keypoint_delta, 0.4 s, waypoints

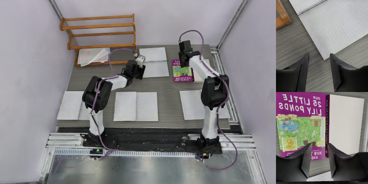R 302 835 656, 29 74 61, 94 -34 -3, 31. L -24 884 635, 41 52 75, 88 -1 -48, 39. Camera 949, -4 88 47, 100 5 0

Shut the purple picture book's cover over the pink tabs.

R394541527549482506531466505 L494496496506495500498495505
